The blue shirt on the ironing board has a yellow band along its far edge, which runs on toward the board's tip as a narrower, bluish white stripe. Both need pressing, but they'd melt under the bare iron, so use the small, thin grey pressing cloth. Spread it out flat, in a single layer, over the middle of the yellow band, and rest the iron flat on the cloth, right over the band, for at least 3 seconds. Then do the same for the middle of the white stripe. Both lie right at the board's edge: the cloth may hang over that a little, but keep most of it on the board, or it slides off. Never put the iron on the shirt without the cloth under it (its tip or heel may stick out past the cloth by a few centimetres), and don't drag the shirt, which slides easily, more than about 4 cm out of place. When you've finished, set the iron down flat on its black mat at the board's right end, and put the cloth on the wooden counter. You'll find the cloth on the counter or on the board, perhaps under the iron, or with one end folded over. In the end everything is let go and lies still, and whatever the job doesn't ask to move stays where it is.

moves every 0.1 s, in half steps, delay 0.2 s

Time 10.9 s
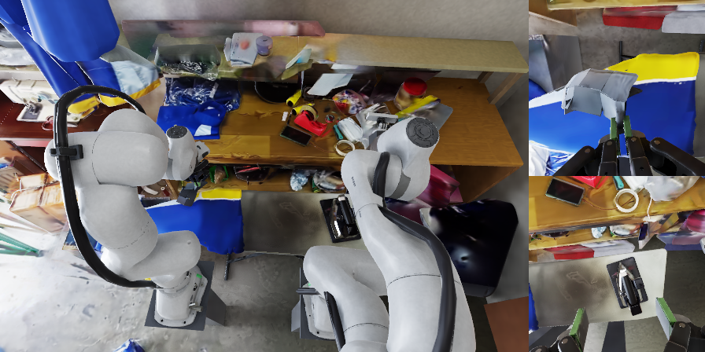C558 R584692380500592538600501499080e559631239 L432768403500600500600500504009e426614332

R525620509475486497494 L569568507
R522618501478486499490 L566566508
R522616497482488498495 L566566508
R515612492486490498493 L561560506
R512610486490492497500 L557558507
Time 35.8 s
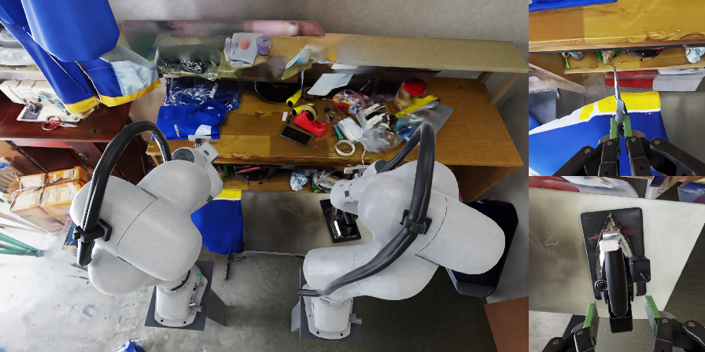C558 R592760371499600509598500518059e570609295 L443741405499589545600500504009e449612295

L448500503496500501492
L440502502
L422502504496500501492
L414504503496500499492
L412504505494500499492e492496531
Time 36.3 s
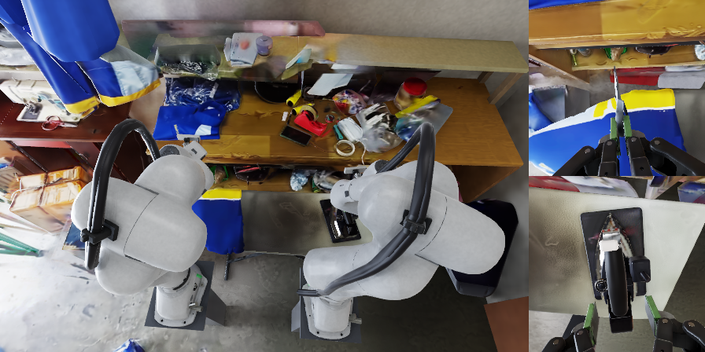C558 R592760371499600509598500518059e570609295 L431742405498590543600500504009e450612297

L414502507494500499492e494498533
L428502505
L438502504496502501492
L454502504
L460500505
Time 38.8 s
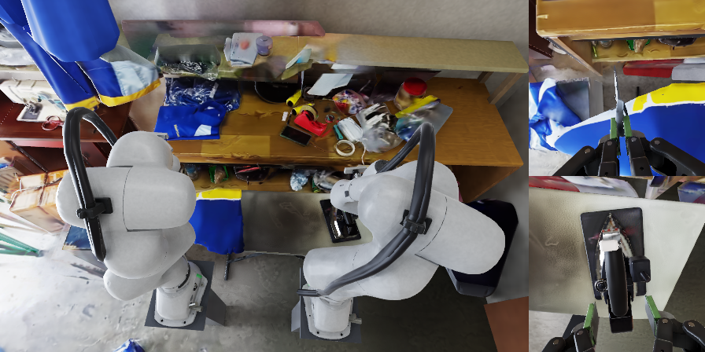C558 R592760371499600509598500518059e570609295 L402743406498593537600500504009e443610307

hold
hold
hold
hold
hold
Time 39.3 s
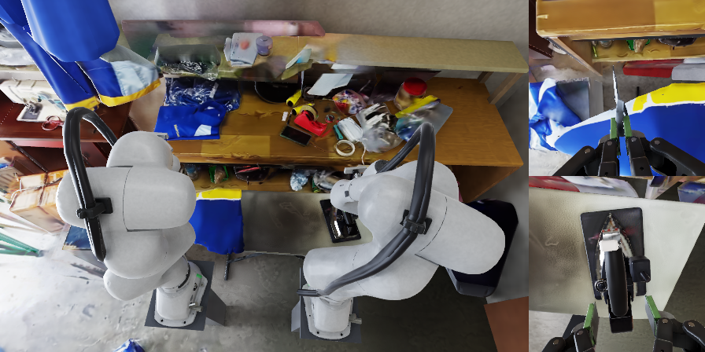C558 R592760371499600509598500518059e570609295 L402743406498593537600500504009e443610307

hold
hold
hold
hold
hold
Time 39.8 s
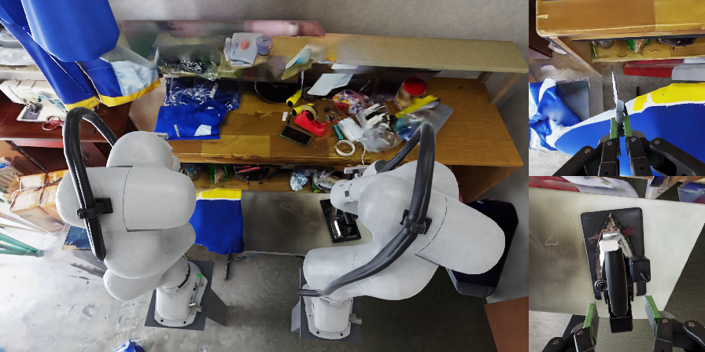C558 R592760371499600509598500518059e570609295 L402743406498593537600500504009e443610307

hold
hold
hold
hold
hold
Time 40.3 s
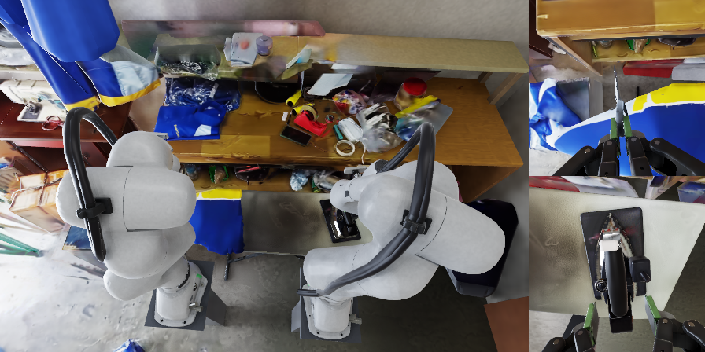C558 R592760371499600509598500518059e570609295 L402743406498593537600500504009e444610308

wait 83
L494500499500498498492
L490500497
L477500491496494499492
L468500488494490499492
L453502482490486499492
L447502479490484497492
L441504478485482496492
L443506479483482496492
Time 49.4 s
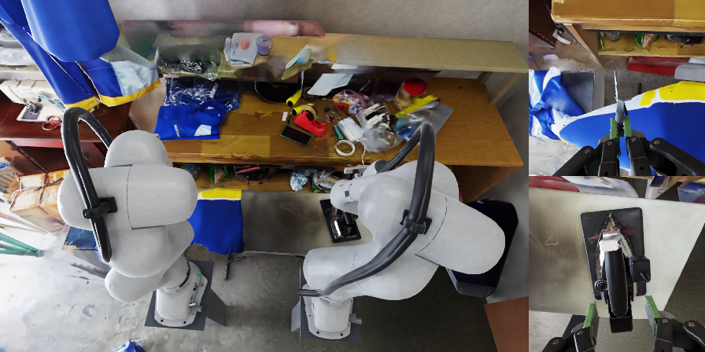C558 R592760371499600509598500518059e570609295 L394743403496594533599499513009e444610309

L458514487479484497492e495504539
L473518495481486496492e485502542
L497524506483488496492
L511528511485490496492
L541538521487494496492
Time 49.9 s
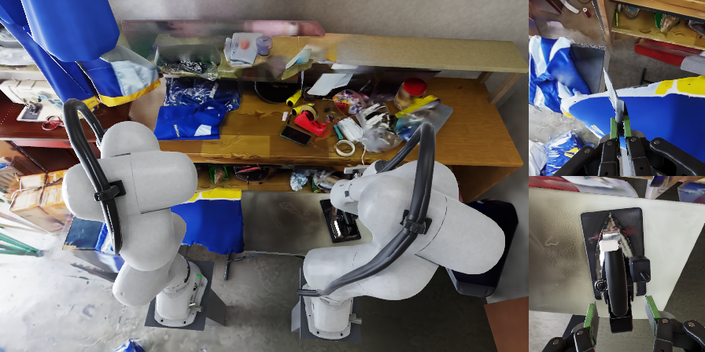C558 R592760371499600509598500518059e570609295 L384746399495598518596499528009e442611316

L554540527490498497492
L567546532
L569548531
L568552529
L571554533
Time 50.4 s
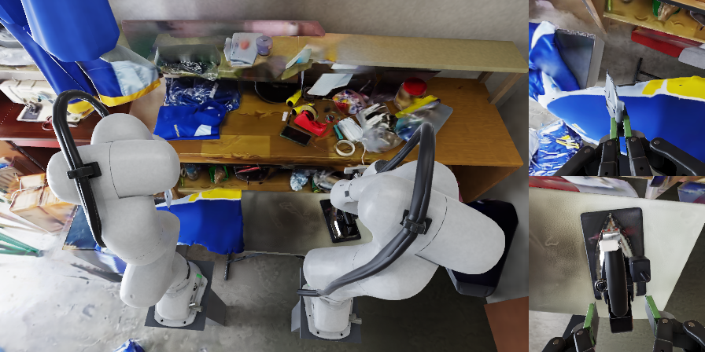C558 R592760371499600509598500518059e570609295 L396756403497600508595501531009e431611323

L583568534504498499492e630540596
L597586534e702552623
L599598533504500503492e752560635
L610614538505500505492e763576647
L614630538505500505492e770590654
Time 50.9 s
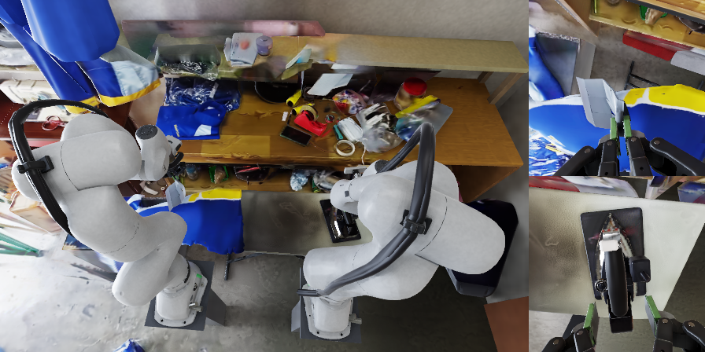C558 R592760371499600509598500518059e570609295 L407763409498599510595498531009e413614328

L608636536505500507492e786600652
L597628534507500507492e808600633
L583612532509500507492e821594607
L572598529509500507492e826588587
L566586528509500505492e828582570
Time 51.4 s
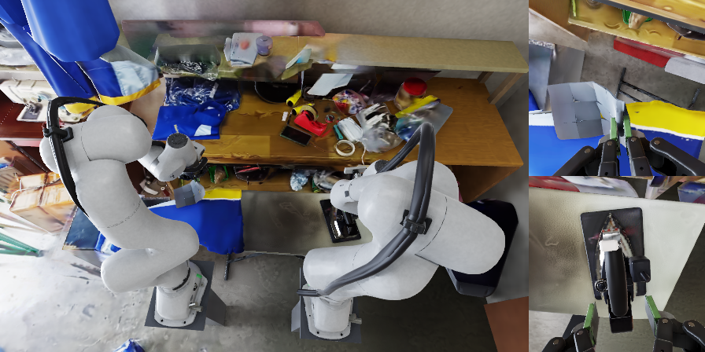C558 R592760371499600509598500518059e570609295 L426780416497599514595499532009e410624348

L550564528508500503492e825566546
L531540522508500501492e812550524
L514524512e800534509
L515524508502500502492e794534510
L513520508e793530506
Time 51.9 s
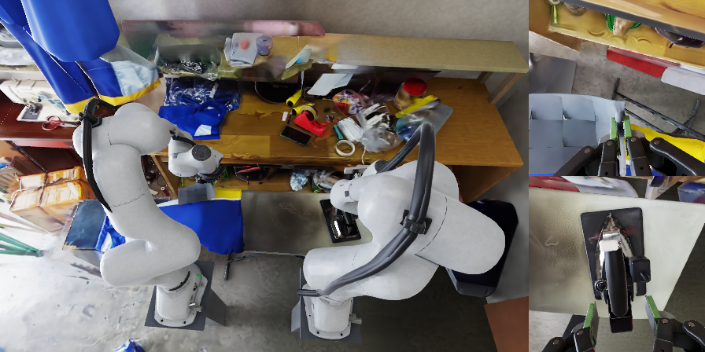C558 R592760371499600509598500518059e570609295 L439796422494598520595499532009e413637364

L507514505e789526501
L500506502e782520495
L498504498e782518493
L500504500e782518493
L500504500e782518493
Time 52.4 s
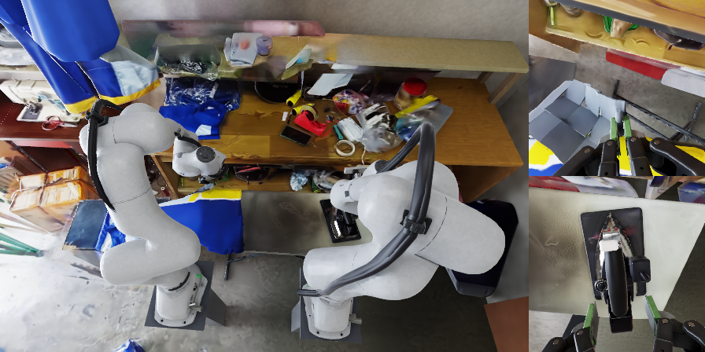C558 R592760371499600509598500518059e570609295 L442798423493598521595500532009e414640367

L500504500e782518493
Le782516493
Le781516491
Le781514491
Le781514491
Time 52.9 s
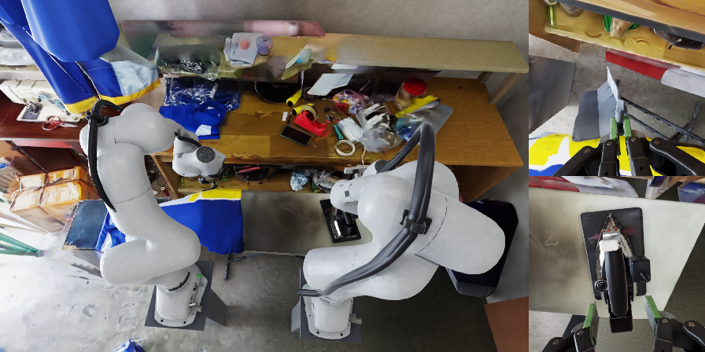C558 R592760371499600509598500518059e570609295 L442799423493598521595500532009e414640367

Le781514491
Le781514491
Le781514491
Le781514491
Le781514491
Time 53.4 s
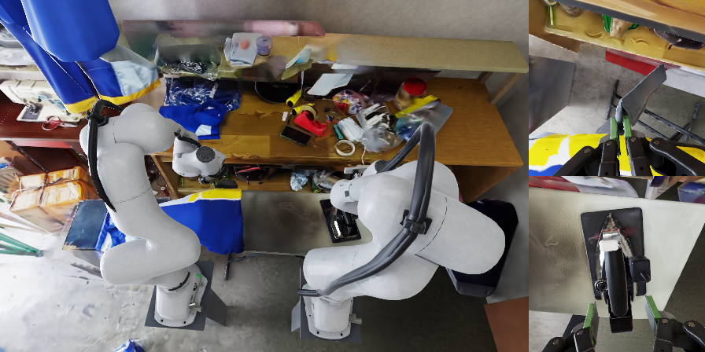C558 R592760371499600509598500518059e570609295 L442799423493598521595500532009e414640367

Le781514491
Le781514491
Le781514491
Le781514491
Le781514491
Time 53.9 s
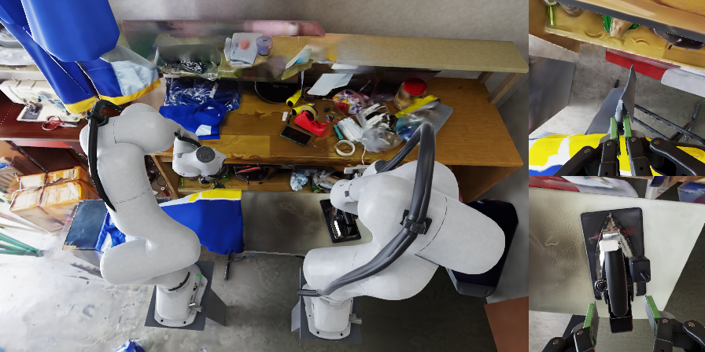C558 R592760371499600509598500518059e570609295 L442799423493598521595500532009e414640367

Le781514491
Le781514491
Le781514491
Le781514491
Le781514491
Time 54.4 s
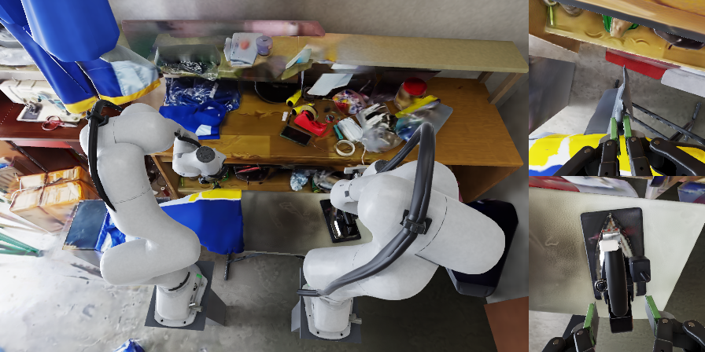C558 R592760371499600509598500518059e570609295 L442799423493598521595500532009e414640367

Le781514491
L498498502
L497496504
L495486511502500500492
L496476515e457492483
L494454515502502502492e447478469
L489442511500504502492
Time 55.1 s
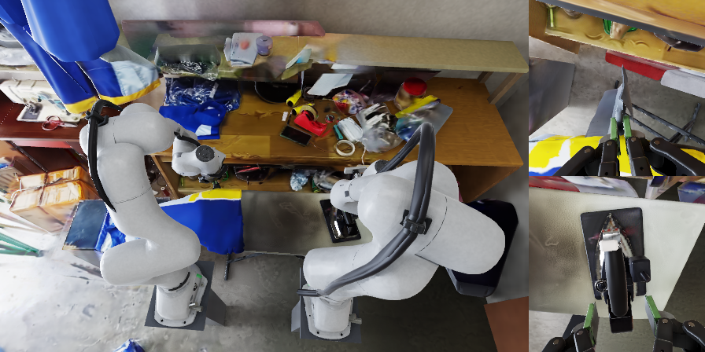C558 R592760371499600509598500518059e570609295 L442798425494597522595499531009e413639366

L491424507498506500492
L501410510500506500492e484446440
L498394502500506502492e484436421
L489388495500508502492
L500386486498508500492
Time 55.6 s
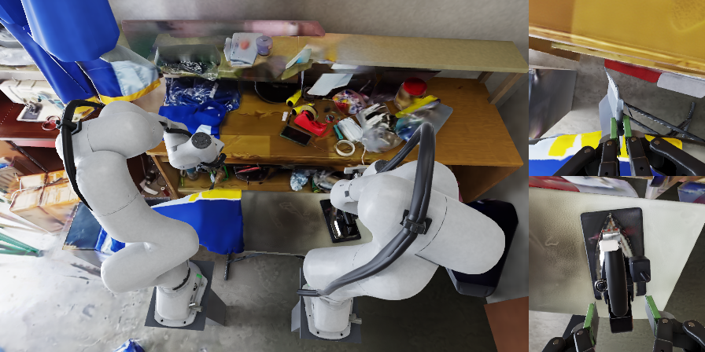C558 R592760371499600509598500518059e570609295 L441780429494597524596499527009e408630355

L512384482498508500492
L521400473498510502492
L523420475498508500492
L523454475498506500492
L517480478e526488466
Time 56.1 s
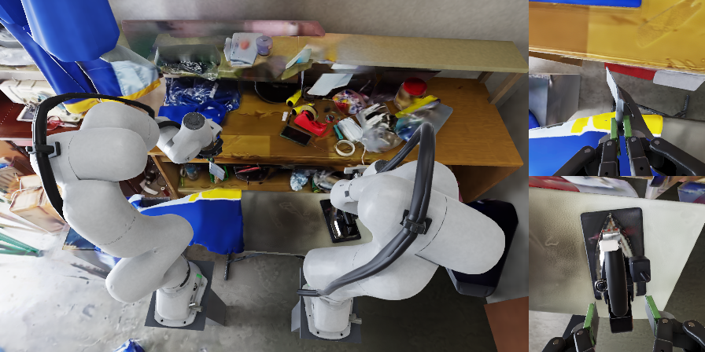C558 R592760371499600509598500518059e570609295 L443752428496597525598499520009e415614333

L519490477496502501492e480496483
L518482486498502500492
L533466476498506500492
L569474455498508502492
L589480442496508501492
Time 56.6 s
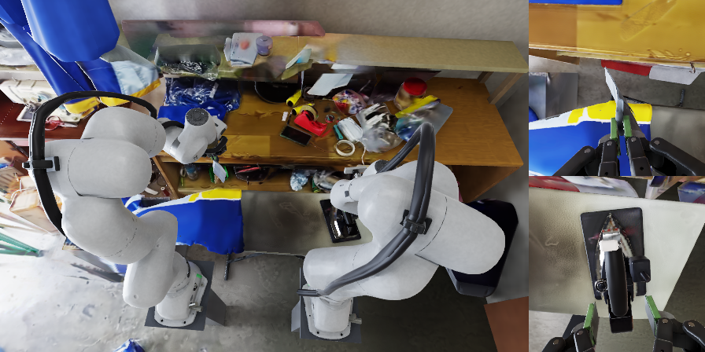C558 R592760371499600509598500518059e570609295 L449745424497597524599499516009e420611324

L591500440494508503492
L597508439496508503492
L593510441496506501492
L588512444496504503492
L573510454496504503492e550494496
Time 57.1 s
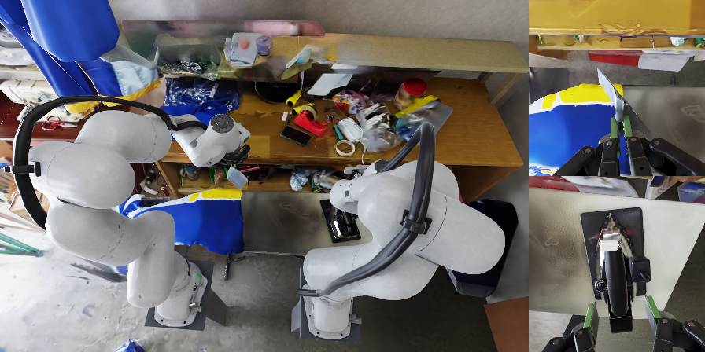C558 R592760371499600509598500518059e570609295 L473742410499597522600499508009e416611321

L562510462496504503492
L543508472
L533506477498504500492
L518504484
L509506489
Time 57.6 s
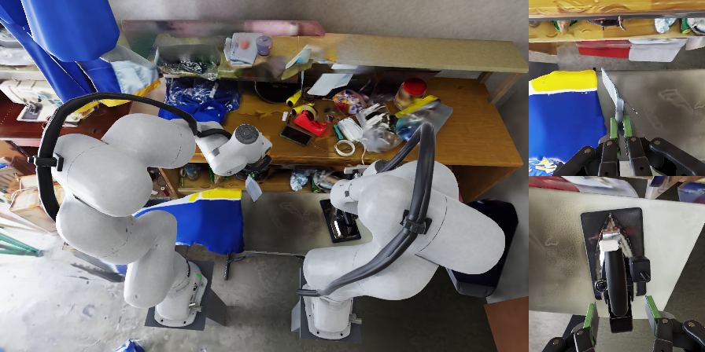C558 R592760371499600509598500518059e570609295 L491743401500598521600499504009e425610321

L499506496
L497506496
L497506496
L497504496
L497504496
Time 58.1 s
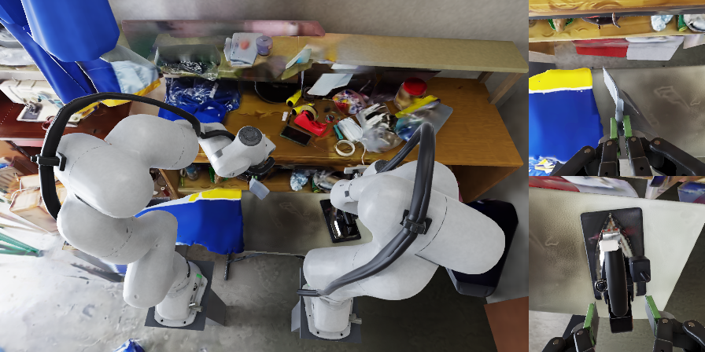C558 R592760371499600509598500518059e570609295 L493743399500598520600499503009e426610321

L497504496
L496504499
hold
hold
hold
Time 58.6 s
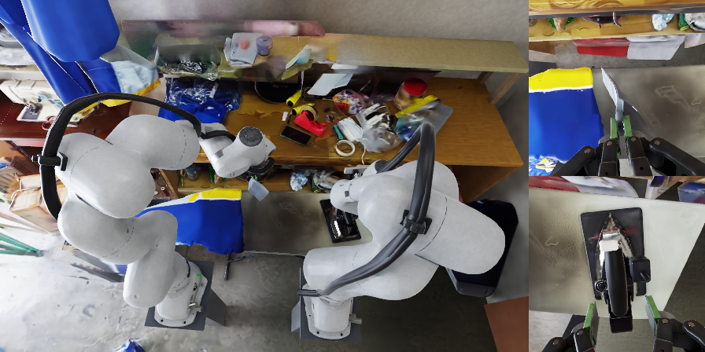C558 R592760371499600509598500518059e570609295 L493744399500598520600500504009e426610321

hold
hold
hold
hold
hold
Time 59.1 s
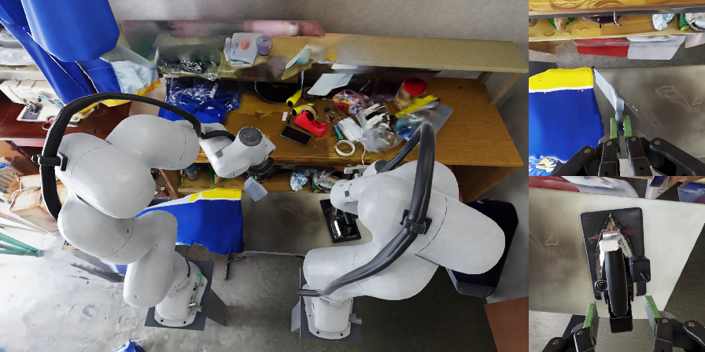C558 R592760371499600509598500518059e570609295 L492744399500598520600500503009e426610321

hold
hold
hold
hold
hold
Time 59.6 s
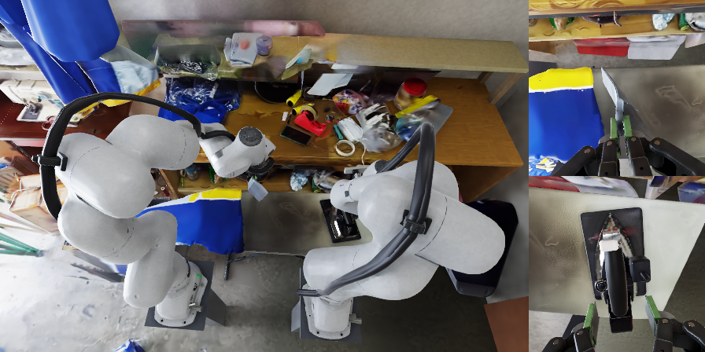C558 R592760371499600509598500518059e570609295 L492744399500598520600500503009e426610321

hold
hold
hold
hold
hold
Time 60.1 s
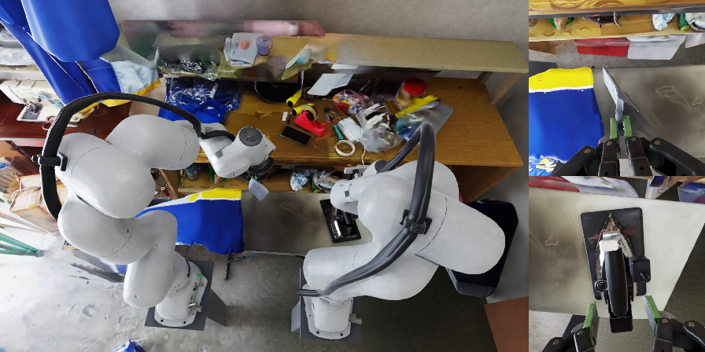C558 R592760371499600509598500518059e570609295 L492744399500598520600500503009e426610321

hold
hold
hold
hold
hold
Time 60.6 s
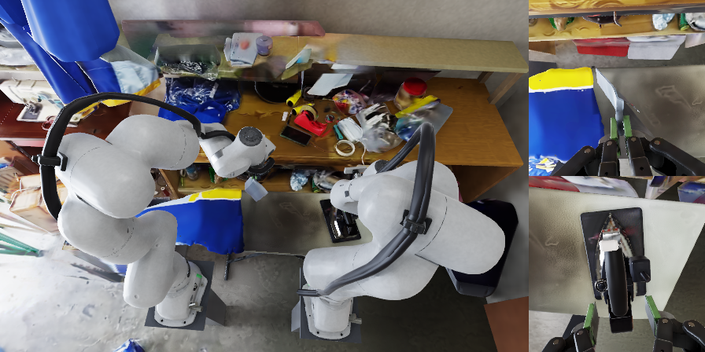C558 R592760371499600509598500518059e570609295 L492744399500598520600500503009e426610321

hold
hold
hold
hold
hold
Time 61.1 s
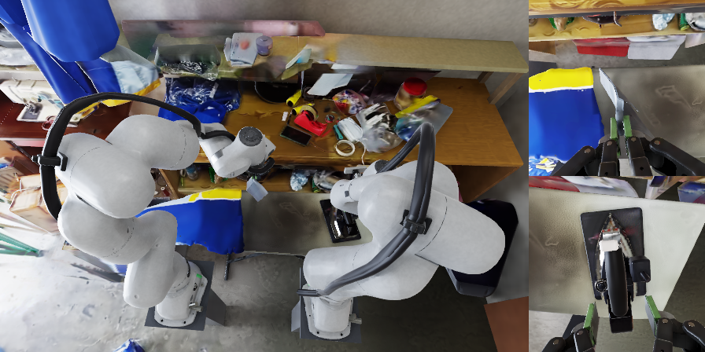C558 R592760371499600509598500518059e570609295 L492744399500598520600500503009e426610321

hold
hold
hold
hold
hold
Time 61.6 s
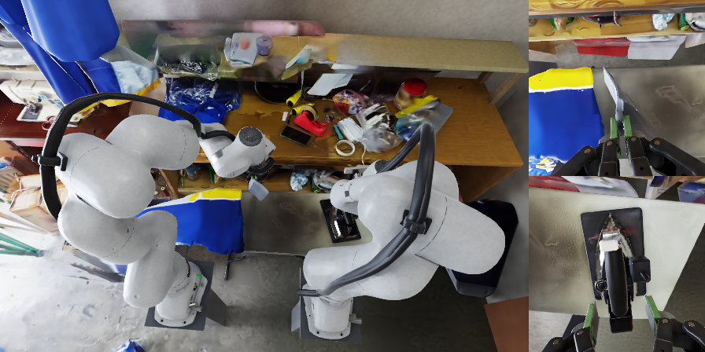C558 R592760371499600509598500518059e570609295 L492744399500598520600500503009e427610321

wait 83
L502504498
L504506497
L499512496
L495518495498500500492
L481524496496500499492
L471526498494500499492
L454530500
L445534499494500499492
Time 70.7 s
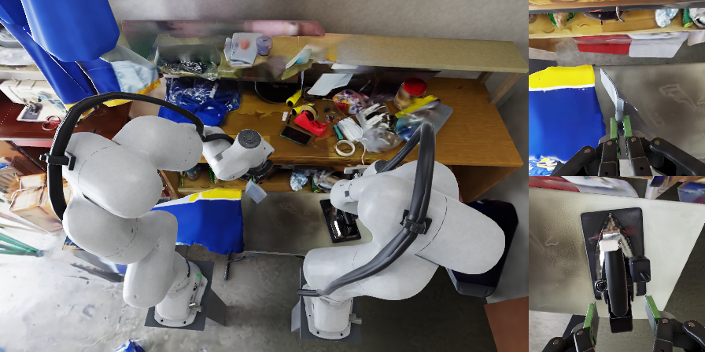C558 R592760371499600509598500518059e570609295 L490748398499598518600500504009e429610321

L428536501494500499492
L416536505494500499492
L406536506496500499492
L404538505494500499492
L406544504
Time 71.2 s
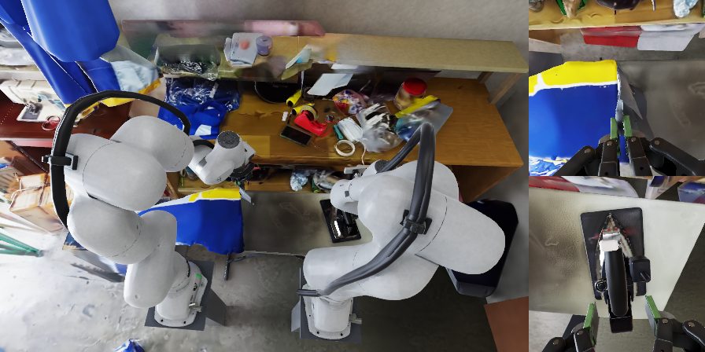C558 R592760371499600509598500518059e570609295 L472756399499599513600500504009e431610322

L410548506494500499492
L412560505
L406570506492500499492e577534563
L406582506492500499492e552544588
L416588505490502497492e536552602
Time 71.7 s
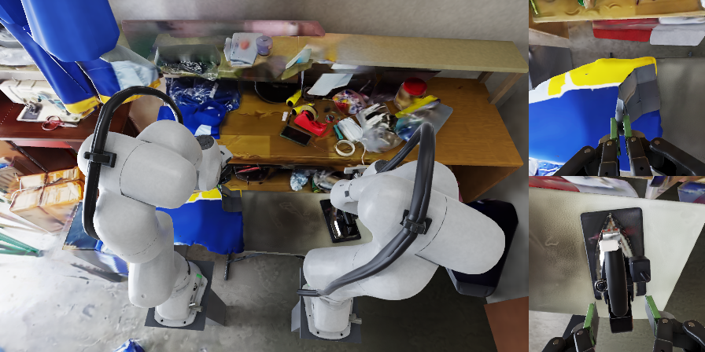C558 R592760371499600509598500518059e570609295 L450767401499600509600501504009e443613326

L430592505492502497492e522558608
L442588506494500497492
L461568509496500499492
L467560506
L471550506
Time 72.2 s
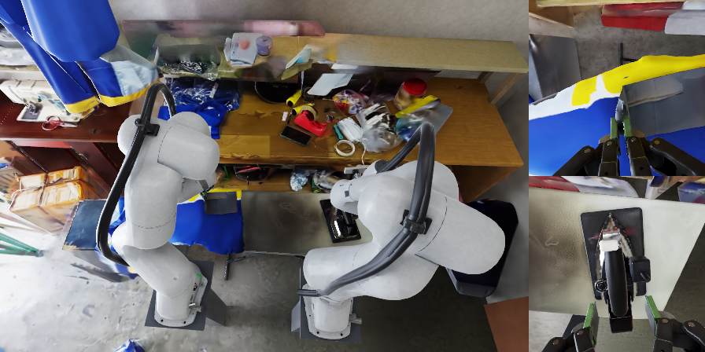C558 R592760371499600509598500518059e570609295 L431787401499600502600500504009e450625348

L474546503498500498492
L480534503
L482538500
L490530501
L496518501
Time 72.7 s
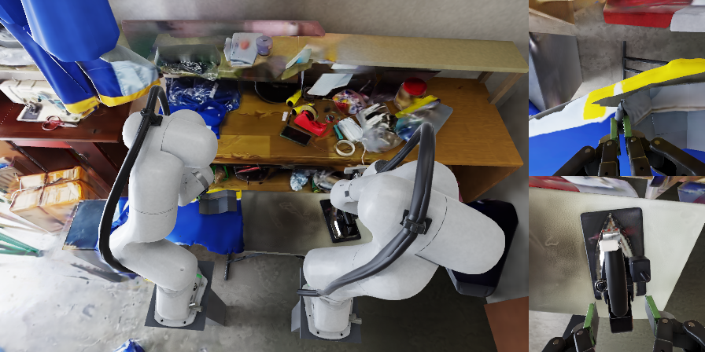C558 R592760371499600509598500518059e570609295 L424797402500600500600500504009e446633358

L498510500
L500506500
hold
hold
hold
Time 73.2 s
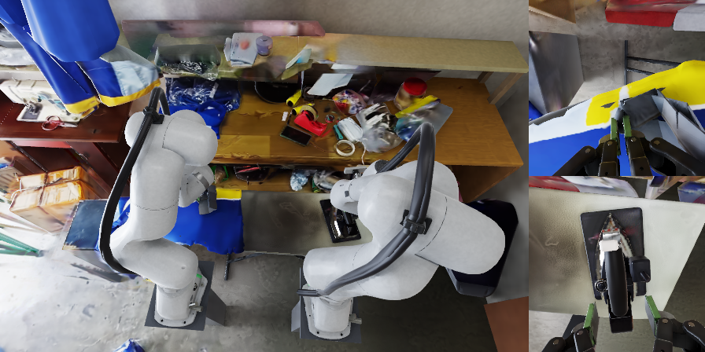C558 R592760371499600509598500518059e570609295 L423800402500600500600500504008e446635361

hold
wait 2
L504492501
L506480501
L512464500
L516458498
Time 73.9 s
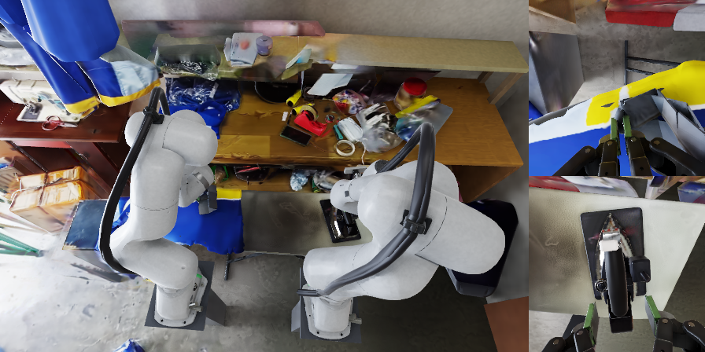C558 R592760371499600509598500518059e570609295 L423799402500600500600500504008e446635361

L518458498
L520462497
L520468499
L518474498
L508486499
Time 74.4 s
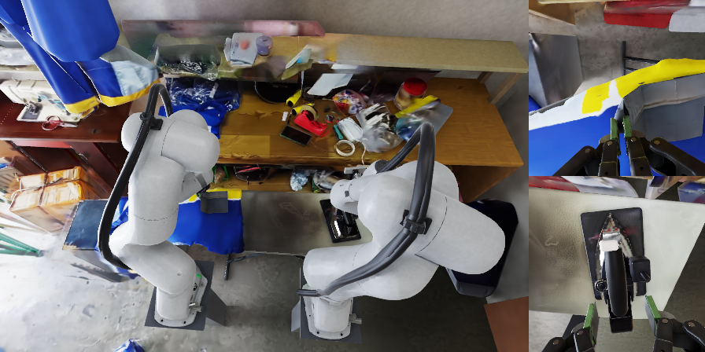C558 R592760371499600509598500518059e570609295 L427790402500600500600500504008e449628353

L504492497
L500498498
hold
hold
hold
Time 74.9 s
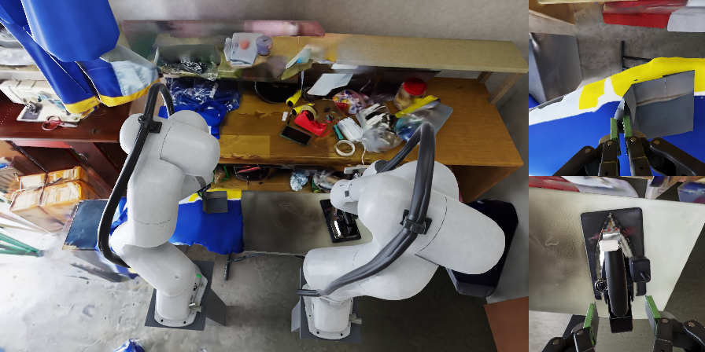C558 R592760371499600509598500518059e570609295 L429788402500600500600500504008e450626349

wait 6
L506492501
L512484500
L530464500
L540450499
L557440501
L563438500
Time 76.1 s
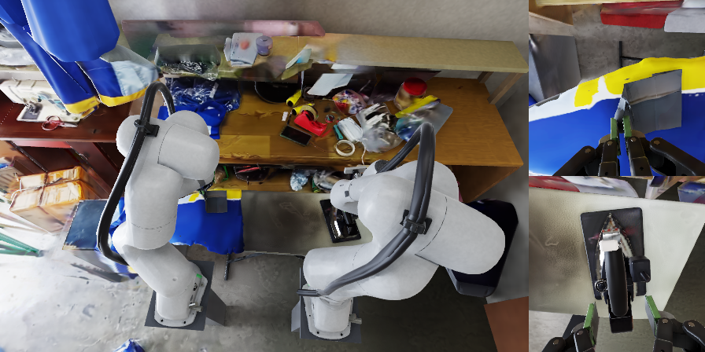C558 R592760371499600509598500518059e570609295 L433783403500600500600500504008e450623345

L571446501
L577454502
L579468504
L583472505
L587480505
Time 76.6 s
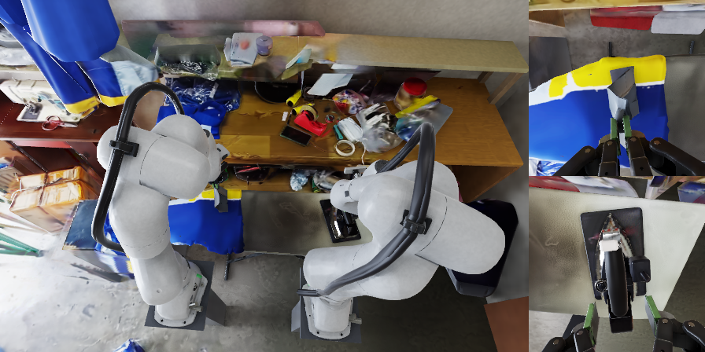C558 R592760371499600509598500518059e570609295 L451769403500600500600500504008e448616330

L589486504502500500492
L589494504504500499492
L589498504504498501492
L579502504
L569502505504500501492e527510503
